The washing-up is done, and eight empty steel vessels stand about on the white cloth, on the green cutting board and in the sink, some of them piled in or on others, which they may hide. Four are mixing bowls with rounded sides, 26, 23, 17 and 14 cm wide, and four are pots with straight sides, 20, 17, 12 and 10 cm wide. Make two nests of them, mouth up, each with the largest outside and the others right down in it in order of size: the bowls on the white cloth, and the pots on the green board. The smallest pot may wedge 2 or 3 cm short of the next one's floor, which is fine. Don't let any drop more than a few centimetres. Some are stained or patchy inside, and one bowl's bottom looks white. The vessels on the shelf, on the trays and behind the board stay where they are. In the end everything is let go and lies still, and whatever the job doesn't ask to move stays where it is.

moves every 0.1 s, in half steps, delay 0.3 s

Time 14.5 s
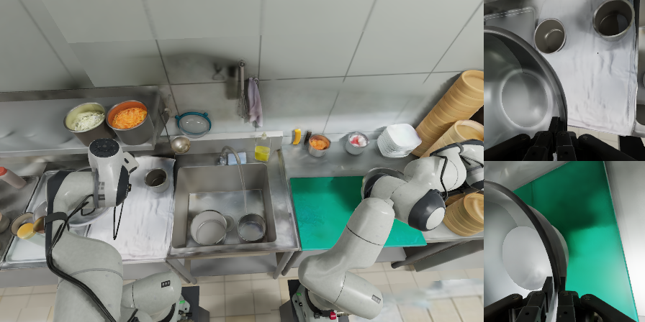C556 R699767372457590509588543481011e620676328 L380715355465593508594534508003e437650232

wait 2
R498476502
R498454502
R468448501
R436450500
R382464496502498502490
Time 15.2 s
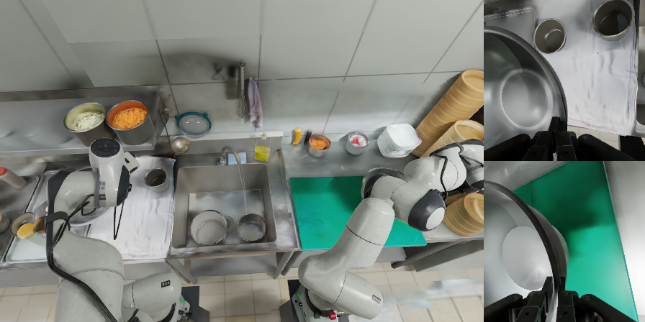C556 R699765371458591507589542481011e619674327 L380715355465593508594534508003e437650232

R338480494504496504490
R306492491504496502490
R286498487506498503490
R281498480508498503490
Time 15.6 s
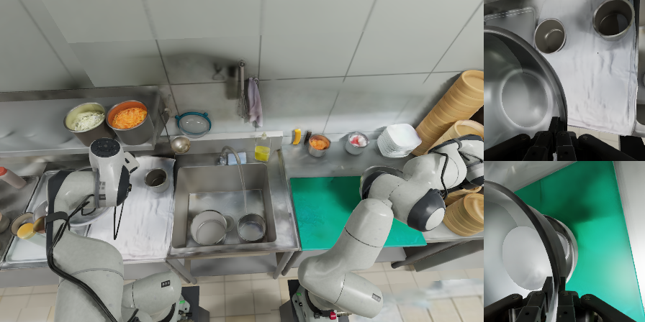C556 R690761372458591505589542482011e612667325 L380715355465593508594534508003e437650232

R281496476510498505490
R283494474512500505490
R289492475512500505490
R291490477514500505490
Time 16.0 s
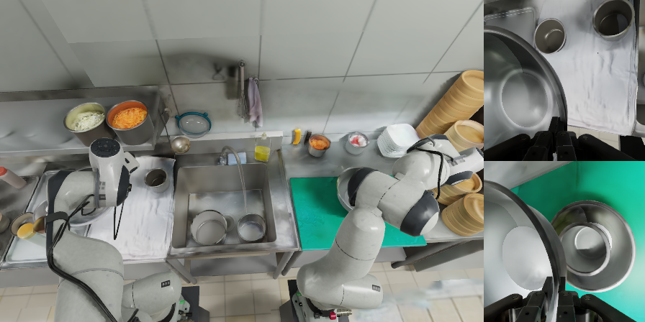C556 R658763372460591501590540484011e596651311 L380715355465593508594534508003e437650232

R291488481513500507490
R293488483513500507490
R296488486512500505490
R302490486512498505490
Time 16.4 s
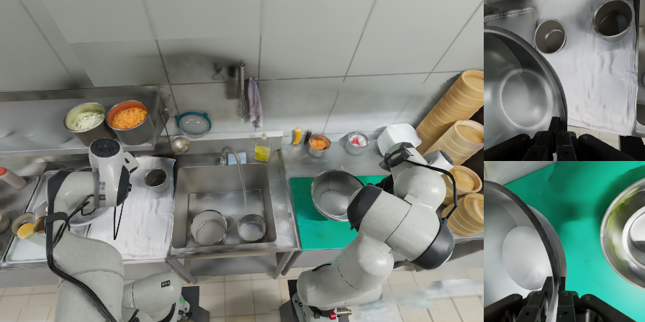C556 R628764369459591501590540486011e590643290 L380715354465593508594535508003e437650232

R306492487510498505490
R309494485510500505490
R313494485508500503490
R311494485508500505490
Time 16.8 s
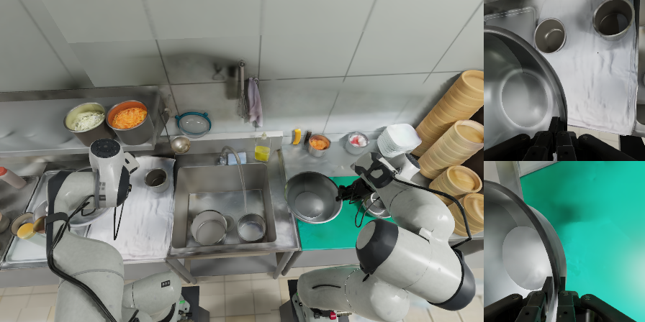C556 R599764368459591501590541490011e589641273 L380715354465593508594534508003e437650232

R308492489507500507490
R306492491507502509490
R308492493505502509490
R310494493505504509490
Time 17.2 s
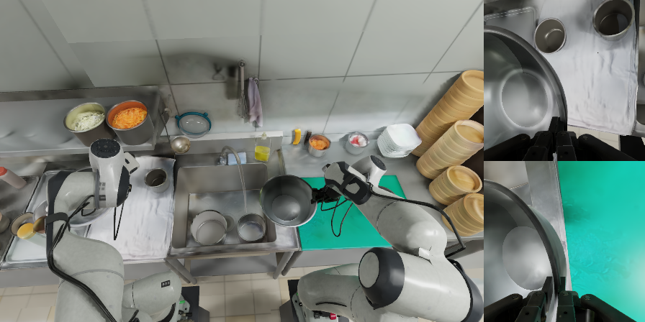C556 R574765366461592501592539493011e588642265 L380715354465593508594534508003e437650232

R310494493503502508490
R312496493503502508490
R314498493501502508490
R315504498499502506490
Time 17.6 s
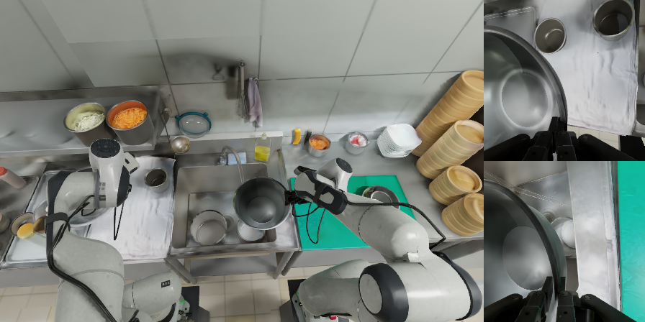C556 R542765364460592502592540497011e587642264 L380715354465593508594534508003e437650232

R317512504497502506490
R314516509
R311518517496502504490
R309520519
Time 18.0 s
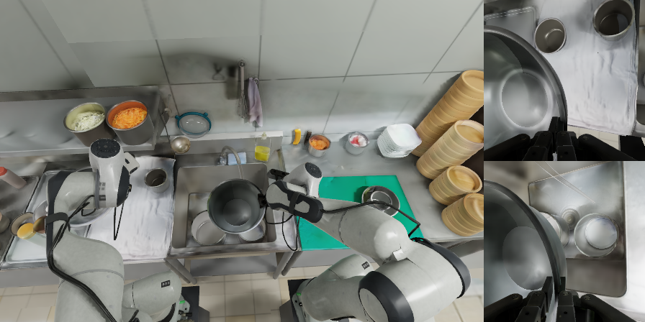C556 R517764361459591503591541500011e584641268 L380715354465593508594534508003e437650232

R305520521496502502490
R303522520
R301522518496502504490
R301522520496502504490
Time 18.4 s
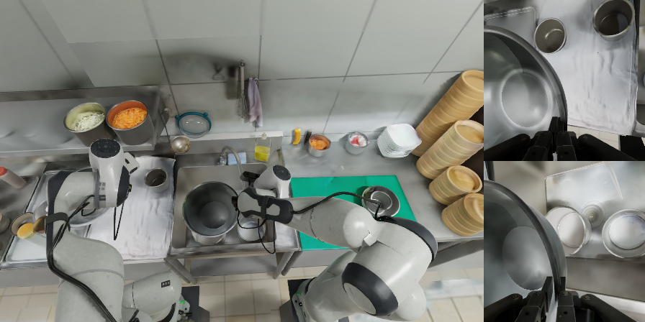C556 R490765359459591502591541502011e574640279 L380715354465593508594534508003e437650232

R303522520
R305524523498502502490
R305524525
R305528525500500502490
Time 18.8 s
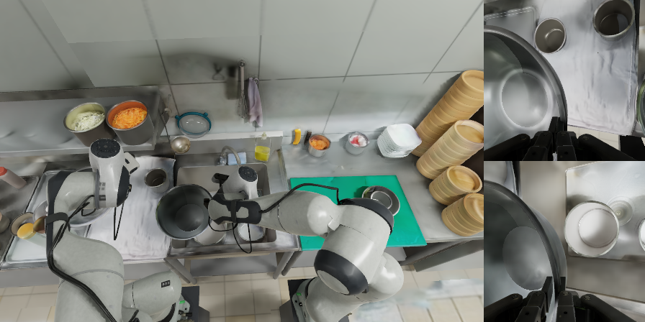C556 R461766357458591500591542503011e560643289 L380715354465593508594534508003e437650232

R303532524
R307540525500500502490
R313548523
R353560525
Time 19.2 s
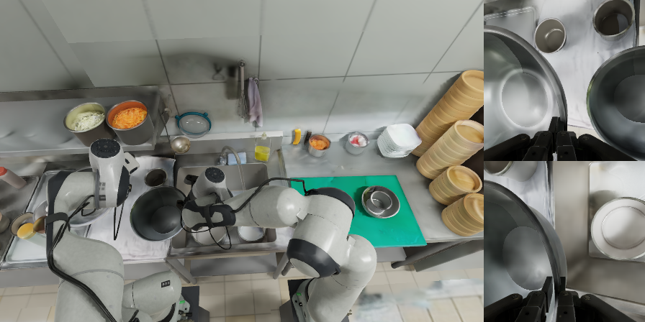C556 R433766356458591500591542505011e545650298 L380715354465593508594534508003e437650232

R391568529
R440556534
R472538535
R491520531
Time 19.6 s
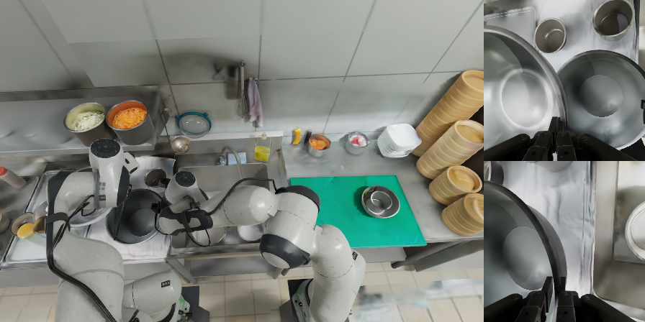C556 R408773355457590499590543506011e531660305 L380715354465593508593534508003e437650232

R499510526
R502508520
R504512519
R502512516
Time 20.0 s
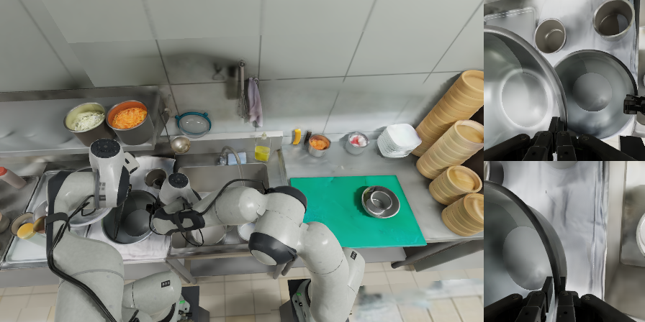C556 R405775357456590499590544506011e526664307 L380715354465593508593535508003e437650232

R499512512
R495510506
R496506502
R496502500
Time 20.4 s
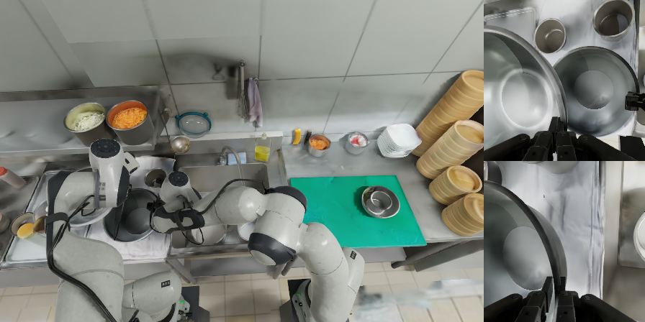C556 R406776359458591500591542505011e526665307 L380715354465593508593535508003e437650232

hold
hold
hold
hold
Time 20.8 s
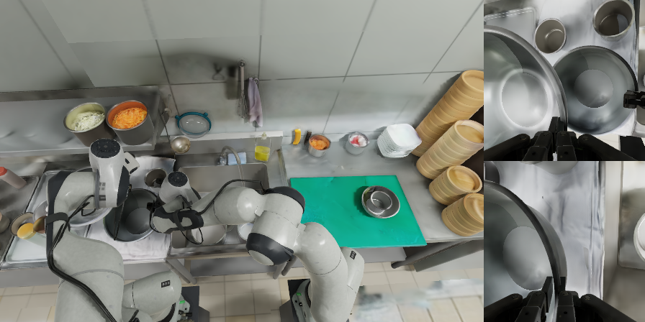C556 R406777359458591500591542505011e525666307 L380715354465593508593535508003e437650232

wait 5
R504522498
R504544500
R504556500500498500490
R502562502
R500554502
R496542502
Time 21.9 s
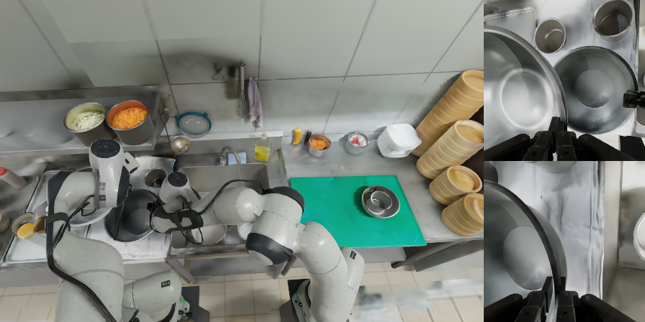C556 R406780359459591499591541504011e524667307 L380715354465593508593535508003e437650232

R494532499502496504490
R492524499501496506490
R490516499501496506490
R490508499501494506490
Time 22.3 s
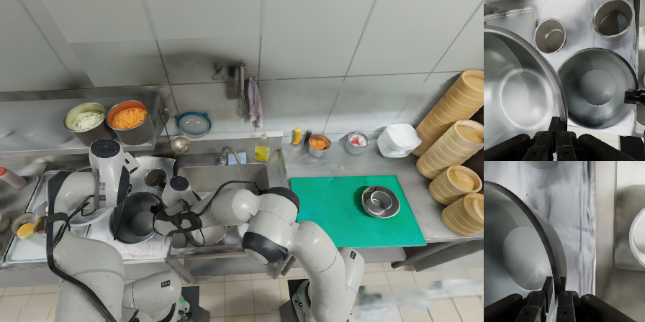C556 R407788359460592500592540503011e522670309 L380715354465593508593535508003e437650232

R490504499501494506490
R492504497501494506490
R492502499501496506516
R492502497501496506516
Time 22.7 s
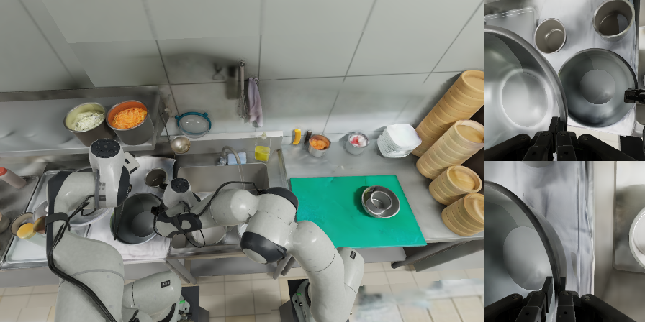C556 R407789360460592500592540503011e522671309 L380715354465593508593535508003e437650232

R504482498500496504516
R520460498500496502508
R542450498
R559440496498498496500
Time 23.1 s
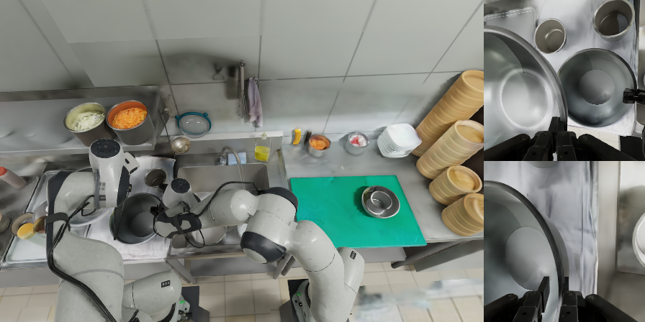C556 R406788360457591501590542505027e522670309 L380715354465593508594535508003e437650232

R589474493497498490500 L517520510498494500497
R613510493495498485500 L534540518496488500497
R643554498496498479500 L565580533494480499497
R662584504496500476500 L586614547492472497497
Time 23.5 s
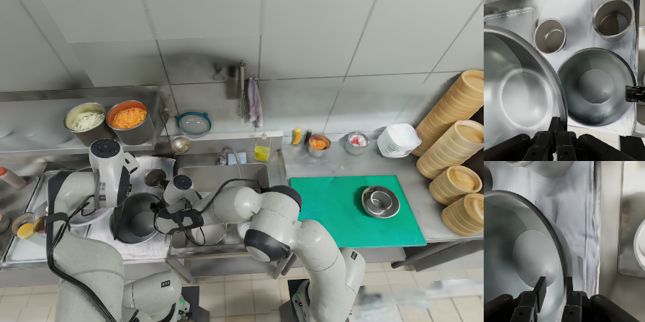C556 R410782362457590501590543506027e526667310 L381716354465593508593535510003e437650233

R672598509497500474500 L595644554490470495497
R674598513499500474500 L593662556489470493497
R671598515499500474506 L576668548489474491497
R665598515500500476506 L558670538491478491497
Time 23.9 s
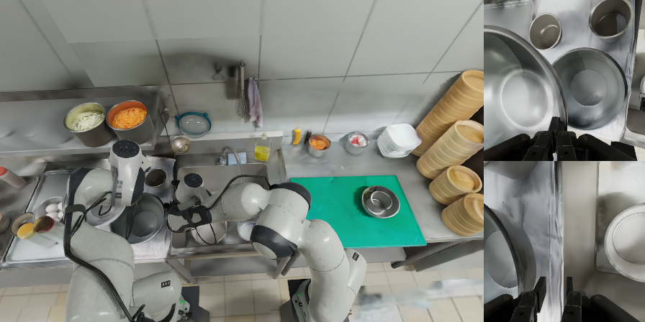C556 R430794365466594499594534505027e530664311 L393731359463593502591536521003e437647242

R659604516500498476508 L534644525491484491497
R653612515500498476500 L513616513493488493497
R645626517500498476500 L493566507494494497497
R637638520502498476500 L483530504
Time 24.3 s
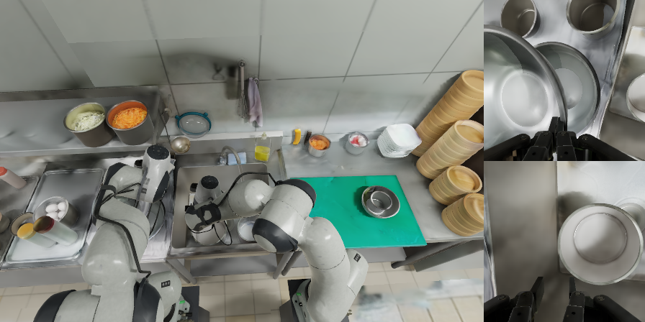C556 R450807367475597499597525504033e531665314 L404753365466594496590534529003e434642255

R617646518502496478500 L480506502
R601652514502496482500 L482496500
R569630509501496486505 L482496500
R543610508501496490505 L482496500
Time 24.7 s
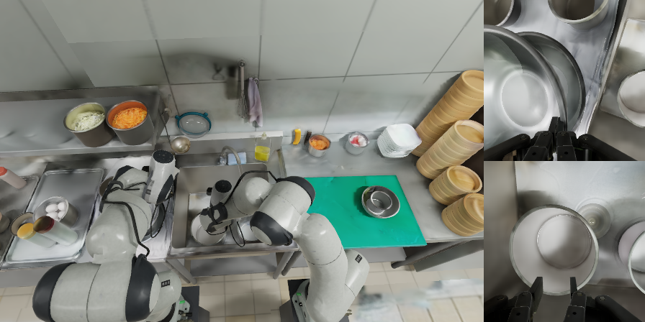C556 R471828370486599499599514503035e529672321 L405762366469595494590531530003e432641264

R519568508501496494505 L484496498
R507534509 L490496499
R505512507 L494496499
R506502505
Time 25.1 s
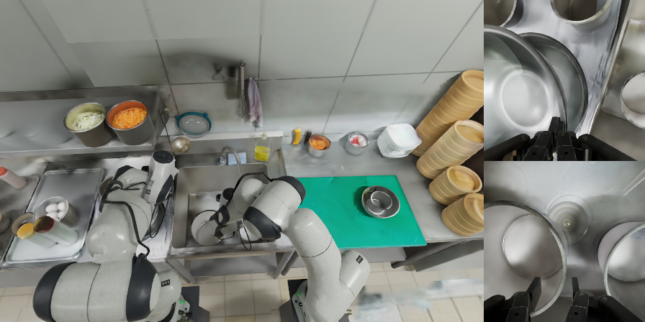C556 R478842371490599499599510503040e527680326 L403761365468594494590533530003e432641264

R510500501
R512502499
R512502497
R512502497
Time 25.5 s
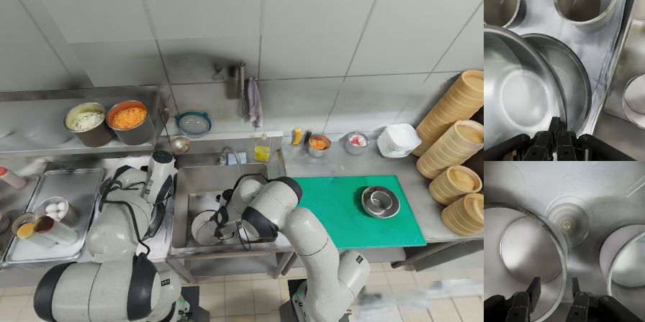C556 R477844372489599499599511504040e526683327 L403761366467594494589533530003e432641264

R511502495
R509502495
R506502497
R504500498
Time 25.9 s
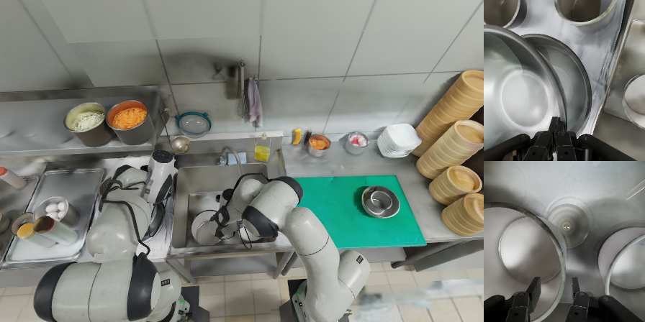C556 R478844372490599499599510506040e526683328 L403761366467594493589533530003e432641264

hold
hold
hold
hold
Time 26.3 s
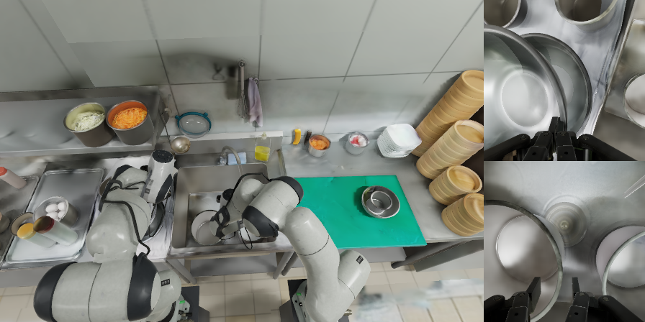C556 R479844372491600499599509505040e526683328 L403761365467594493589533530003e432641264

R498520500 L499526508498500498497
R498540502 L499550514496500498497
R496562504 L499580514497500494497
R489578507 L502604516499498490497
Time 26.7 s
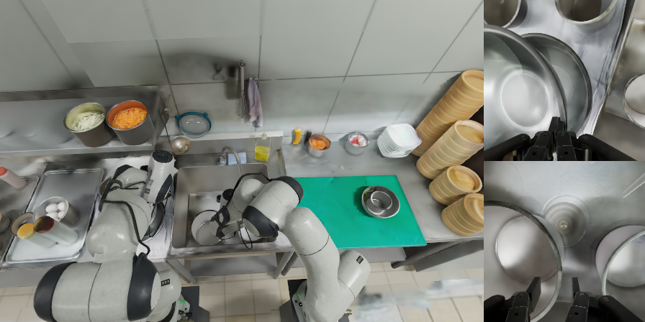C556 R479845371491600498599509505040e526684328 L402761365467594493589534530003e431641266

R485578513 L503612514501498486497
R480572514 L503612508501498486497
R478550514 L504594502503498490497
R479530512 L504574500503498492497
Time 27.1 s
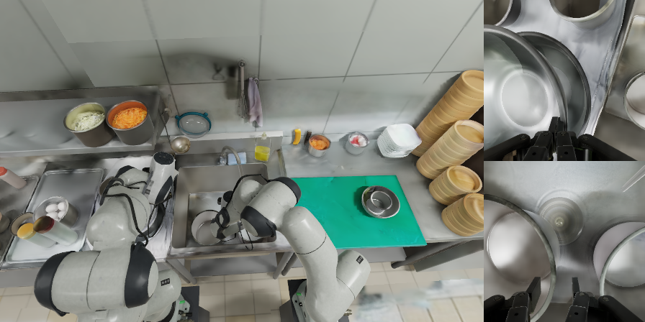C556 R480851370493600497600508505040e524688330 L402770367469595492590532529003e429641273

R479514510 L504548498502498496497
R481506510 L504528498
R483504508 L502514500
R483506506 L502510500504498496497
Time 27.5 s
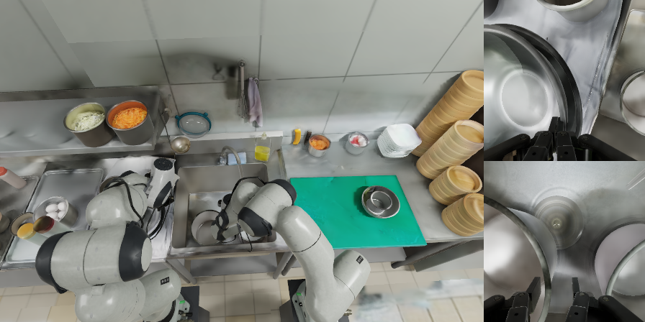C556 R480857371493600498600507505040e523694331 L402782367472596491591529529003e424641282

R486506503502500504460 L502510502506498497514
R490508501502500502460 L502510498504498498514
R496508502500500502461 L501510494502498498514
R500506502500500500476 L501508494
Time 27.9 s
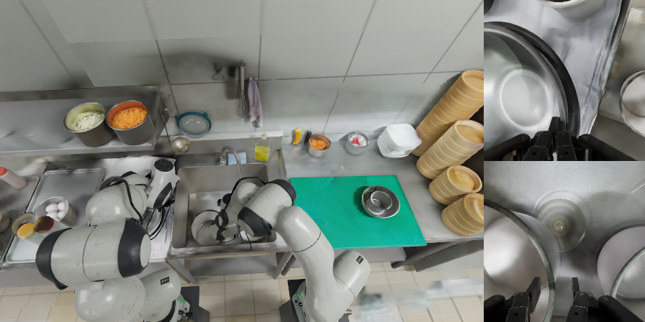C556 R478857372492600499600508505040e523694331 L402782368472596492591529529003e424641283

R502502502500500500490 L508480497
R502502502500500500490 L516452500
R502502502500500500490 L520406504502514498500
L524366504504532498500
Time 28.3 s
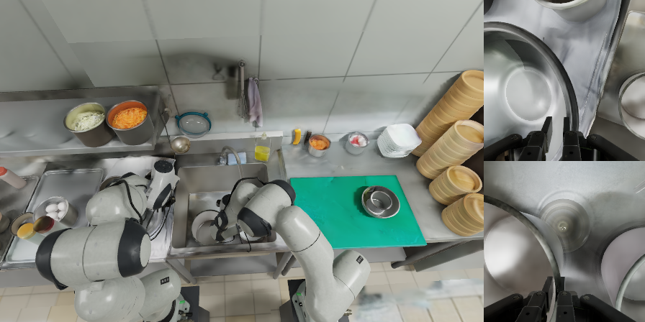C556 R477857372491600499599509505010e522695331 L402783368473596493591528530017e425641281

L517358516508556499505
L510368521512572497505
L501412528513582493509
L499454534511586489505
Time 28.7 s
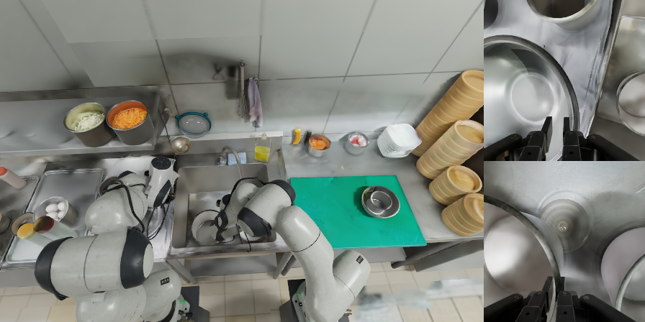C556 R477857372491600499599509505010e522695331 L403768372472596501595527515019e427641272

L495498548509588487507
L496524560508588485500
L495548572508588483505
L494564584506590482500
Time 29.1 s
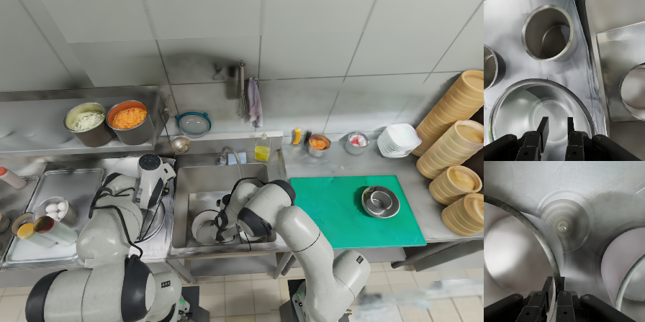C556 R477857372491600499599509505010e522695332 L399759379478596519593526474027e427640264

L493576586502582484500
L497566574499562488500e462508621
L496562580499556490500
L501548572501546492500
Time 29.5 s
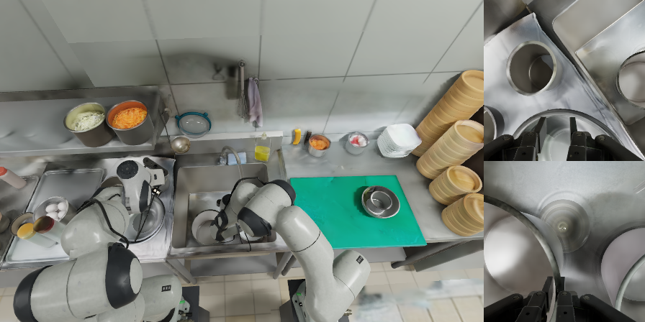C556 R477857372491600499599509505010e522695332 L396765386494596529579522442031e421640270

L503542569501542494500
L502540564501540494500
L507530551501528494500
L512520537499518494500
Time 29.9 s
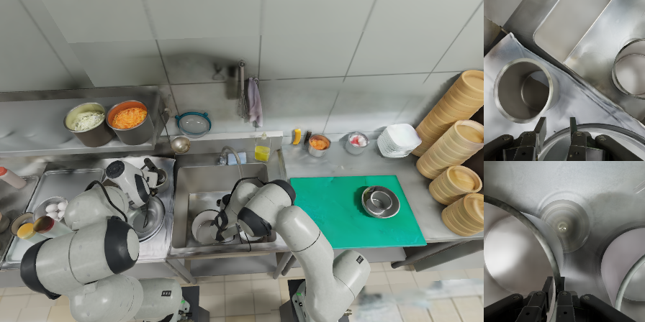C556 R477857372491600499599509505010e522695332 L393774395506596529561520423031e417642285

L517510526499510494500
L520502518499506492500
L523498514499506492500
L523498512499506492500
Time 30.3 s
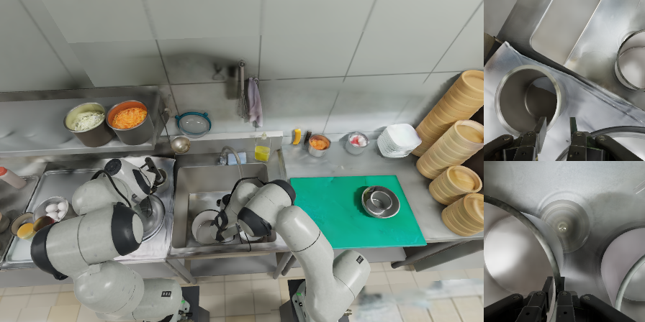C556 R477857372491600499599509505010e522695332 L392777398507596529554520419031e417643291

L519500512499504494500
L511502509
L504504504
L500504502
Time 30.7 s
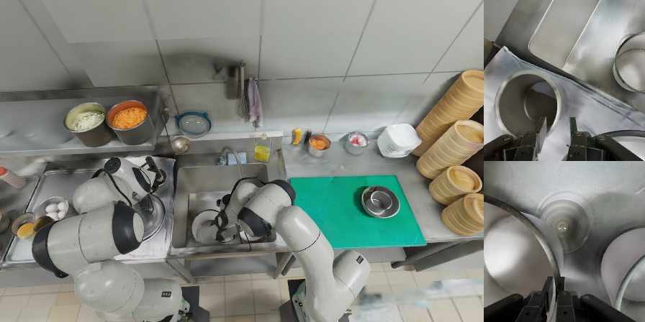C556 R478857372491600499599509505010e522695332 L394776400511595528553519417031e417644292

L498504500
hold
hold
hold
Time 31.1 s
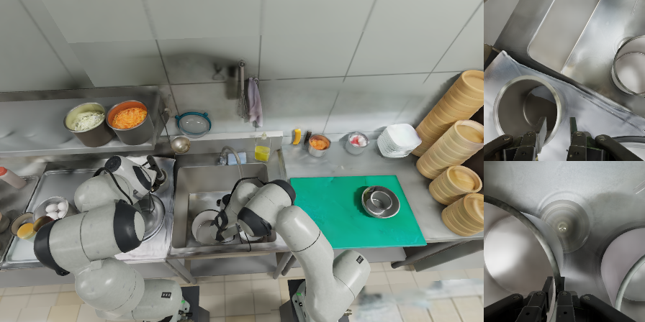C556 R478857372491600499599509505010e522695332 L395777400511595528553518417031e417644293

hold
R502474500 L501518506
R502448500 L503540514
R507394507 L504562521
R513340511 L505576529
R521288512 L505574531
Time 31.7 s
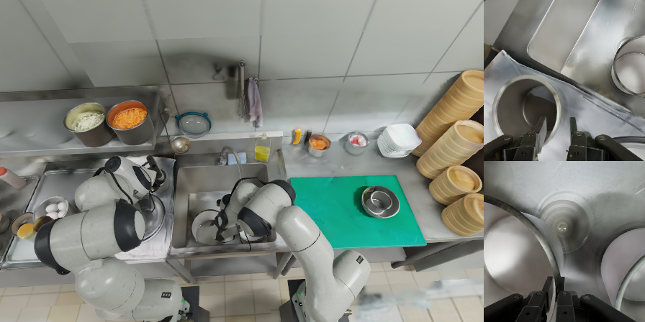C556 R478857372491600499599509505010e523693331 L395778400513595528553517417031e417645295

R529254507 L503564528
R543242496 L498540522
R554244487 L495520514
R569256477 L493506509
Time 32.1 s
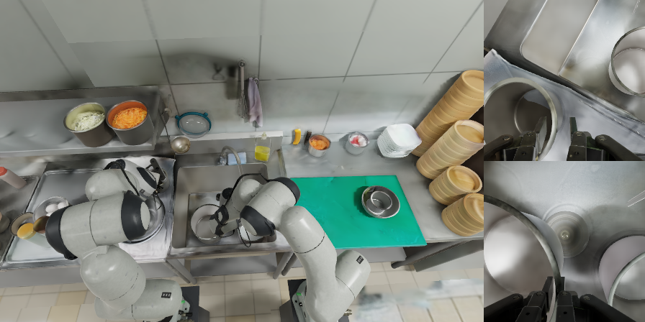C556 R478837379490600500599510504010e529680326 L397789403513595527553516417031e417648304

R577268470 L493498505
R592282461 L494496503
R603292454 L494496501
R624310442 L494498499502498502469
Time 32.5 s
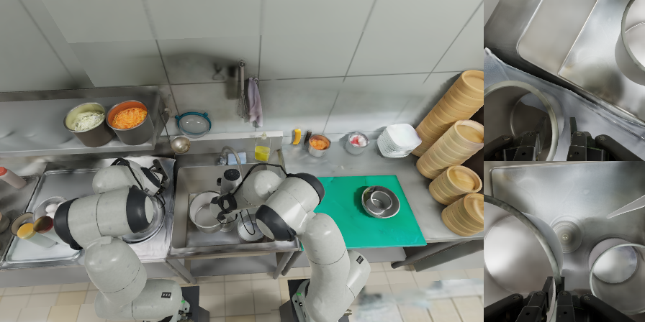C556 R483810382490600499599510506010e540662317 L397791405513596527553516417031e417650307

R640324432 L496500498502498502469
R661354418 L498500496502500500470
R674380407 L501502494500500500484
R683410400 L501502494500500500490
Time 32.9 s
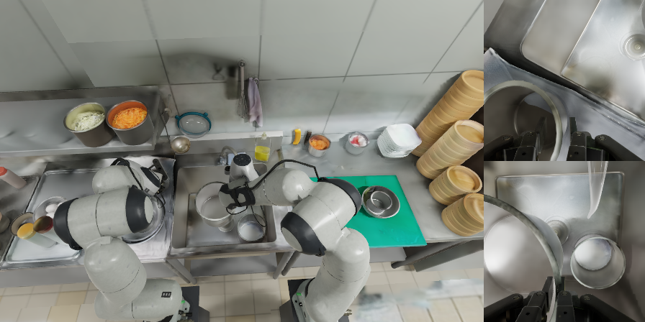C556 R498785381492600499599508506010e556648303 L396790405511595528553518417016e417650307

R685430396 L501502494500500500490
R685442402 L501502494500500500490
R682448410501498506490 L501502494
R681448424503498506490 L501500494
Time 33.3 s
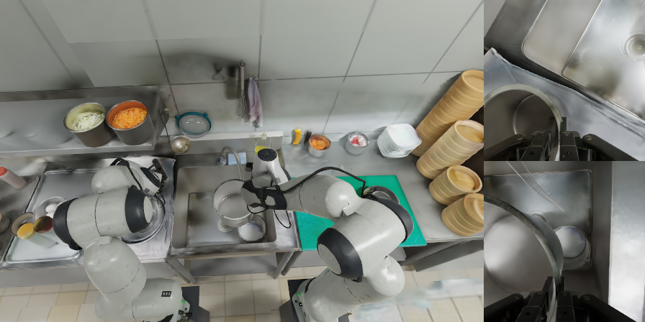C556 R524773374494600498600506504010e573641287 L396791405511595529553518417010e417650307

R675450435503496506490 L501500494
R672450447505496509490 L501500494
R669452455505496509490 L501500494
R666454464505496509490 L501500494
